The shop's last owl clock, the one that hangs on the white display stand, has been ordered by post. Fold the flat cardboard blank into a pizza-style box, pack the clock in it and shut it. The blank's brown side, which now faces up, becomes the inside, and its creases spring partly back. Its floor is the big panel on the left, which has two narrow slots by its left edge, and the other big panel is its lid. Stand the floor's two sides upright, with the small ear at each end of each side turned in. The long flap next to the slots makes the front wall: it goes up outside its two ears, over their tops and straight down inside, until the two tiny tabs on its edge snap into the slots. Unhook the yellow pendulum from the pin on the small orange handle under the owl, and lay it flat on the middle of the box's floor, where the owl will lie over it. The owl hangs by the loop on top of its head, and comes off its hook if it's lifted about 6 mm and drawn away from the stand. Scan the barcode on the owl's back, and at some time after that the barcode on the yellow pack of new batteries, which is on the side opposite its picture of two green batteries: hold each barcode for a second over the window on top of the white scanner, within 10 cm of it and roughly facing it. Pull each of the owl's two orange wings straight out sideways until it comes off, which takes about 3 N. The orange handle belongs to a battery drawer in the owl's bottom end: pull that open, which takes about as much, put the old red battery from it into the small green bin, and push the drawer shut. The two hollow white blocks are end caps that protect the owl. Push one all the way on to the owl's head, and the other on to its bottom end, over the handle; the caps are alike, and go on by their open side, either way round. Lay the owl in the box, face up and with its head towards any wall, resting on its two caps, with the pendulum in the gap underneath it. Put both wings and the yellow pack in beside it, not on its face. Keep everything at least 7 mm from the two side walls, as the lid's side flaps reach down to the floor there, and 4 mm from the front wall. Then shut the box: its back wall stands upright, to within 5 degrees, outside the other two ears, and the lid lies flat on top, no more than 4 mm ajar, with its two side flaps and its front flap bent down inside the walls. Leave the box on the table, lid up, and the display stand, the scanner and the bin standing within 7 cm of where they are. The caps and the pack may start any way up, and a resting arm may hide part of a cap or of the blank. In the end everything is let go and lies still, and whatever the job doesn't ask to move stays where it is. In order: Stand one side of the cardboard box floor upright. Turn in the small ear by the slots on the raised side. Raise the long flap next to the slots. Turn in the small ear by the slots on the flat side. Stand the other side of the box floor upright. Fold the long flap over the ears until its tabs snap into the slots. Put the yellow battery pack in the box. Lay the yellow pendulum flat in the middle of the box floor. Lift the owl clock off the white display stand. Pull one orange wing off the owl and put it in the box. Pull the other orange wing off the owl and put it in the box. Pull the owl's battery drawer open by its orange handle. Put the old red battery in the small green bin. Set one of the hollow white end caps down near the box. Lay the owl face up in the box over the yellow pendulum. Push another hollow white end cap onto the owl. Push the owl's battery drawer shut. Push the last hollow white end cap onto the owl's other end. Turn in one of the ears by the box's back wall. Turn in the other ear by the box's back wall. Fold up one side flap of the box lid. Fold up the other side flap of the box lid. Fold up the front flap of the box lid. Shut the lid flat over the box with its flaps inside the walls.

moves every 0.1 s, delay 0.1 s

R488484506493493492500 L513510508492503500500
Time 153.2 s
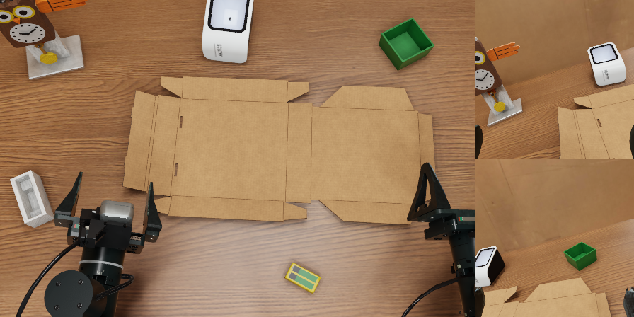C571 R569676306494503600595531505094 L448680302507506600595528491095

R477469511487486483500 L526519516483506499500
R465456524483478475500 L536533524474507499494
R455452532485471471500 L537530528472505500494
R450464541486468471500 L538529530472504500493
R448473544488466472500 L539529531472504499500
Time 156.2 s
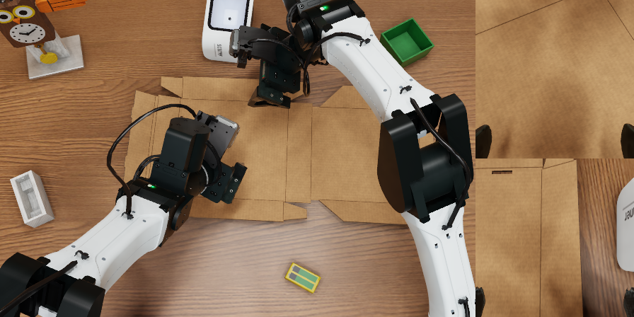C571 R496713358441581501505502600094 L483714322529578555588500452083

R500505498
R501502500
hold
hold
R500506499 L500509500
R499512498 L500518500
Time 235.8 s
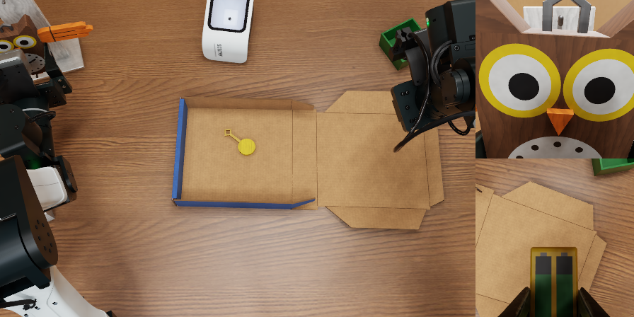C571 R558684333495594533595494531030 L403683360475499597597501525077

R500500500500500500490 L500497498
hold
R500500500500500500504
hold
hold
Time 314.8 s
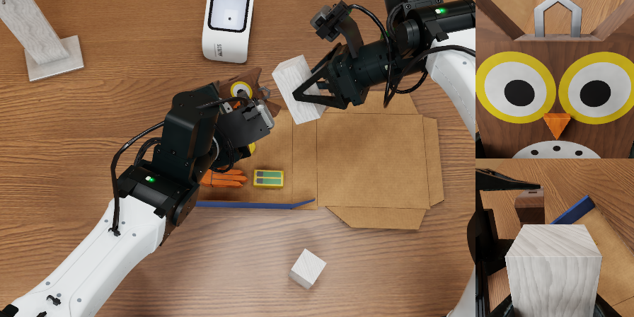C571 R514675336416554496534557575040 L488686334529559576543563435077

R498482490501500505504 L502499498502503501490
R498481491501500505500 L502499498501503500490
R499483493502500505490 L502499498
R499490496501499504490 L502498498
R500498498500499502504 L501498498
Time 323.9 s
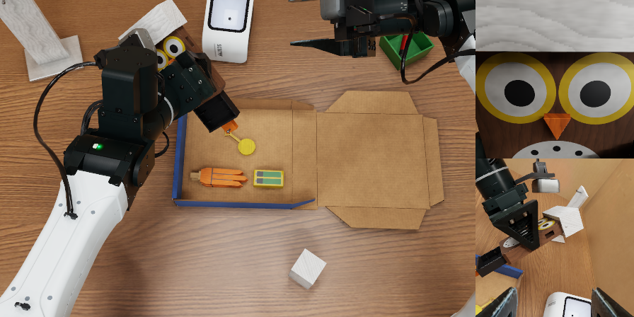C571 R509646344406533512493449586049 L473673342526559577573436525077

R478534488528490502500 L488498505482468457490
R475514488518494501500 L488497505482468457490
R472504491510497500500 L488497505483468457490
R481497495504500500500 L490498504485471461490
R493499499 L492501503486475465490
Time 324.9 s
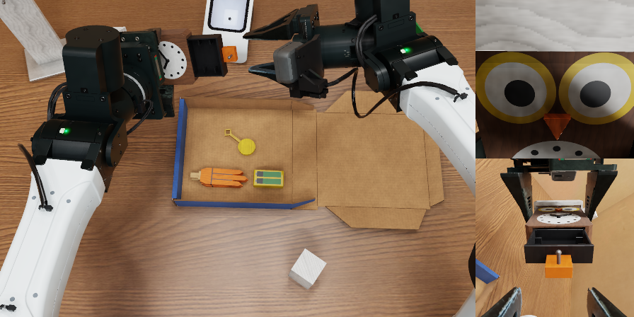C571 R496660342404527510485425565044 L465666345525559577486424563077

R503498501 L501509500497500498490
R502495500 L501508500
R502494500 L500505500
R502494500 L500504500
R501496500 L500503499
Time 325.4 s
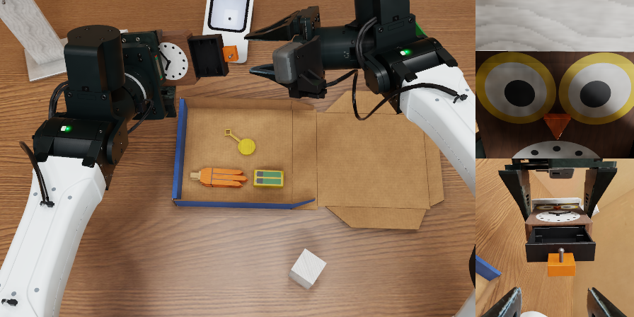C571 R496660342405528511486426566044 L466668345526560575485425565077

R501498500 L500502499
L500502499
hold
L500502499
L500502499
L500502499
L500502499
L500502499
hold
L500502499
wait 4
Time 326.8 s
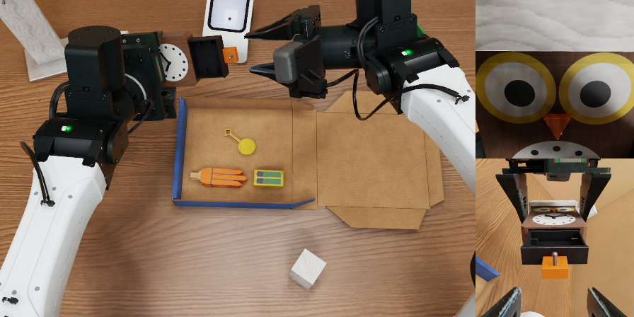C571 R496659342405528511486426565044 L466669345526561575485426565077

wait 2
R494497501501500500500
R489495501502500500500
R486494503
R487495502
R487498502
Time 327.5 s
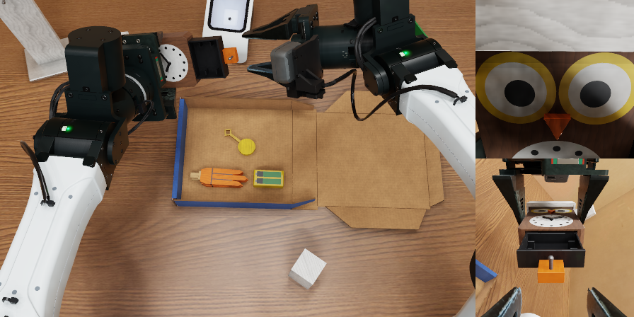C571 R494659342404527511486425565044 L466669345526561575485426565077

R488501504
R487503503500500499500
R487507502
R486509502498500498500
R487510503
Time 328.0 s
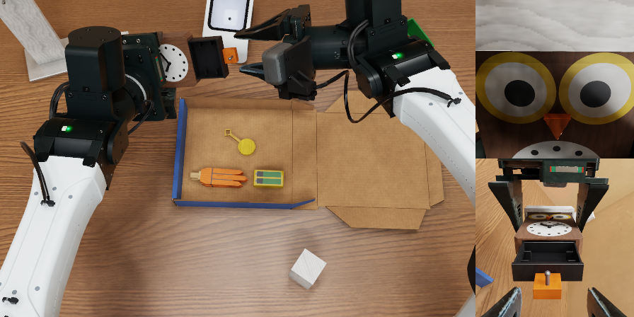C571 R492658341404527511486424564044 L466669345526561575485426565077

R489510504
R492509505
R493509506
R493509505
R493508505
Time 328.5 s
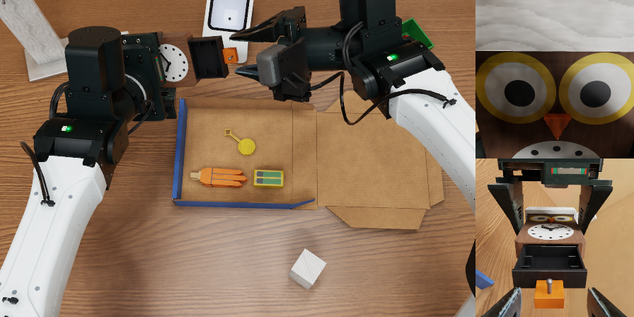C571 R491659341405528511486425564044 L466669345526561575485426565077

R496505503
R498501502
hold
hold
hold
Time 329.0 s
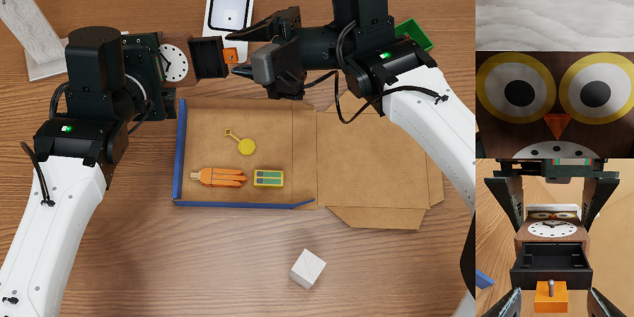C571 R490660342405528512485425565044 L466669345526561575485426565077

hold
R500501500500500500467
R500501500500500500467
R500500500500500500485
R500500500500500500493
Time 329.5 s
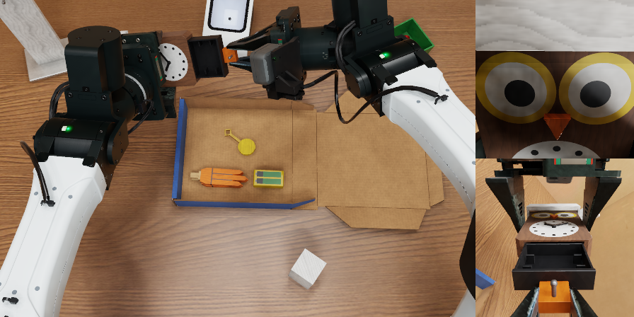C571 R489661342405529511485425565020 L466669345526560575484426565077

R500500500500500500493
R500500500500500500493
R495502500 L504499499500501500490
R489504500 L507498499500502499490
R483506500 L508497498
R479507500499499499490 L512496498500503498490
R478507499 L516494497500504497490
R479508499 L519493497500505497490
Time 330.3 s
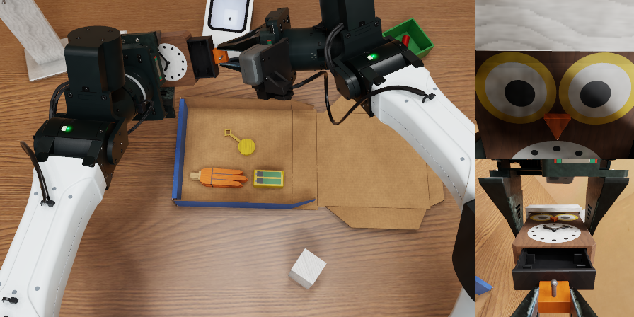C571 R484662343405529511485426565020 L465669345525561575484426565077

R481508496 L525490495501508495490
R483508495499498499490 L530486495502511494490
R486507494 L531485494502512493490
R489506493499497499490 L532483494503513493490
R491505492499497500490 L531483494503513493490
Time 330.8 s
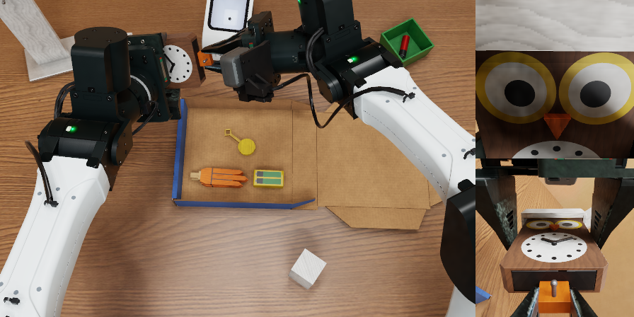C571 R480664343405529511485426566020 L467669345526561575484426566077

R491505493499497500490 L531483494503513493490
R493503494 L525486495502510495490
R495502495500498500490 L520488497502508496490
R496501496 L517489498502507497490
R497500497 L514490498502506497490
R498499498501499500490 L512491499502504498490
R499498499 L509493500501503499490
R500497499 L506494500
R501496500 L504494501501501500490
R501496500 L503495501
R501496500 L503495501
R501496500 L503495501
R501496500 L503495501
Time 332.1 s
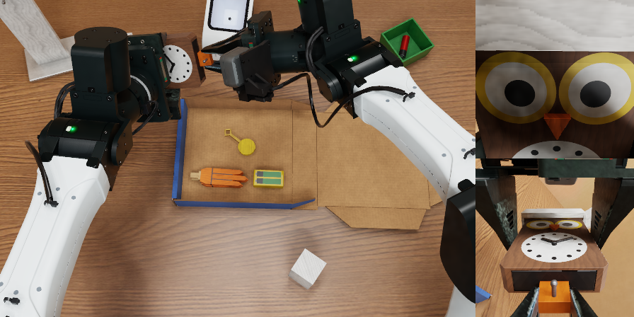C571 R480664343405530511484426566020 L467669345526561575484427566077

R501496500 L503495501
R501496500 L503495501
R501497500 L503495501
R501497500 L503495501
R501498499 L502496501
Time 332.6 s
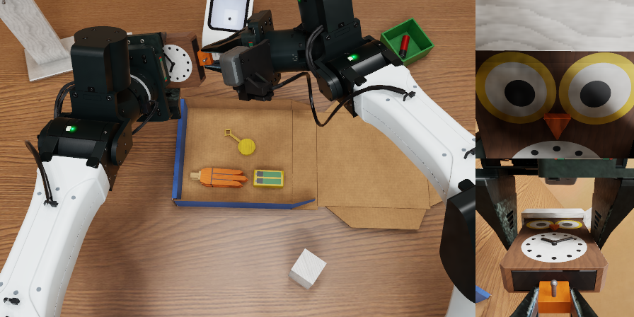C571 R480664343405530511484426565020 L467669345526561575484426566077

L503497500
L503498500
L503498500
L502498500
L502498500
L502499500
L502499500
L502499500
L502499500
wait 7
R501501499500500500521
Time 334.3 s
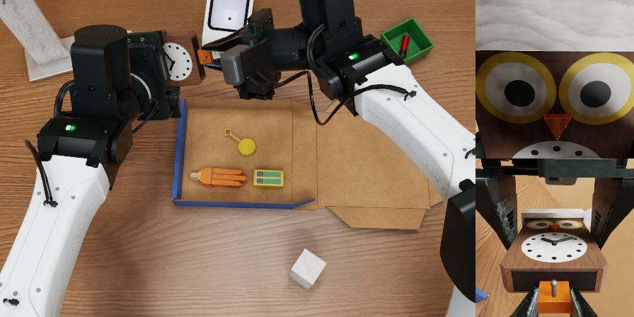C571 R480663343405529511484426565020 L467668345526561575484426565077

R500501499500500500521
R500500500500501500513
R499497502 L497500501499496498490
R499497503 L497500501499496498490
R499497502 L497500501499496498490
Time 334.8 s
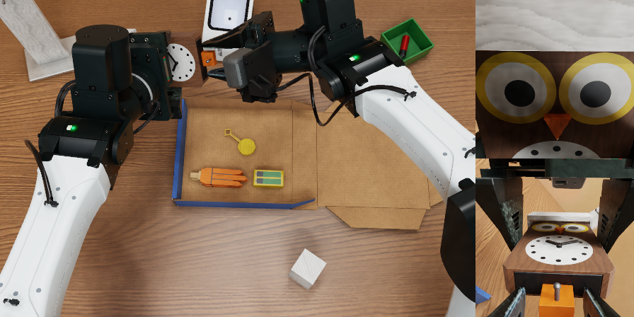C571 R481664342405529509484425564039 L469668345528561575488425565077

R515497500499503500500 L497501501499496498490
R531496498498503499500 L497501501499497499490
R540492492495503498500 L496501501
R544487490494503498500 L494501502500497501490
R526492472484506494500 L493501502500497501490
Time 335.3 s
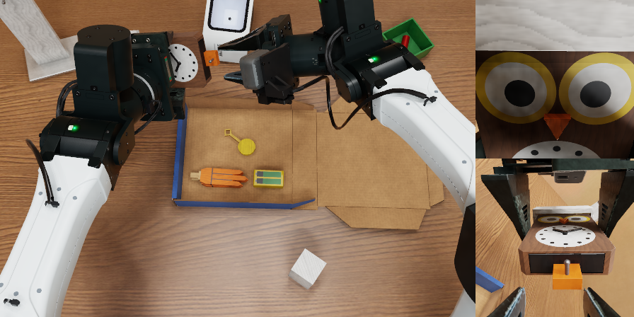C571 R491663340406533511484431570039 L470668344529561574486426566077

R508500457474508491500 L494501502500497501490
R500507447468512487500 L494501502
R498513444465516483500 L495501501
R507519446466519480500 L505504493504508505490
R515522449468522478500 L515508484509518509490
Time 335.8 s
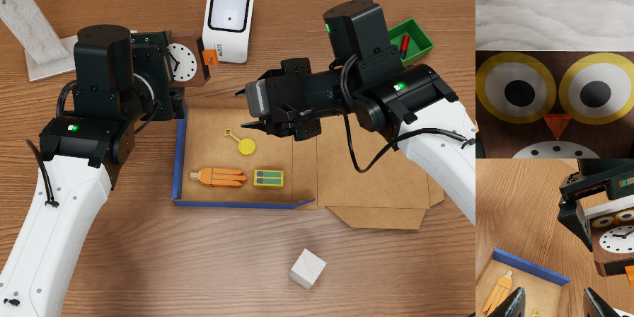C571 R494664317415553504484467593039 L469667345528560575485425565077

R521527452471524476500 L524510475514529514490
R524530453474525474500 L530512468515537517490
R525536456476527471507 L535508468518542518490
R525541458477528469507 L538505468520544519490
R525546462478529467512 L539504467522545519490
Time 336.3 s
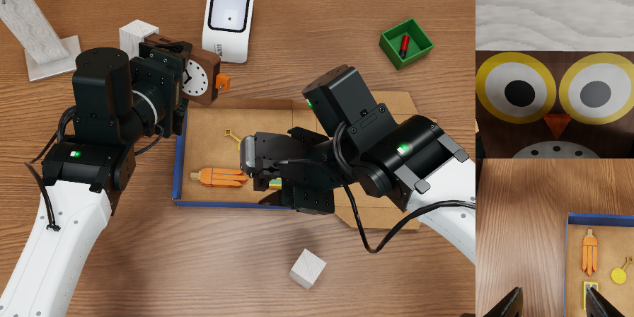C571 R502675293439580498504506600046 L476667338545550574521414546077

R525550465479531465509 L540504466523546519490
R531549468486533463513 L539505465523547519490
R536549469492534460509 L539506463523547519490
R538542477499531462511 L535507465520542516490
R537533486504528466507 L532504470519538513490
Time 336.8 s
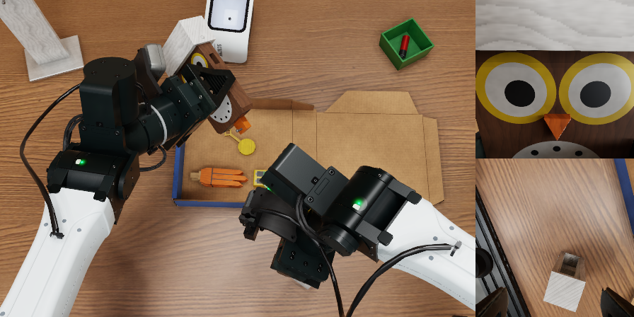C571 R512692274480598493541515590067 L489668329568547556555416505077

R526521497506520476500 L522501480514527508490
R516513504505513485500 L515499488510518504490
R509509506504508491500 L510499492506511501490
R507508504502504493500 L508501493503508500490
R506507502501502494500 L508501494501506499490
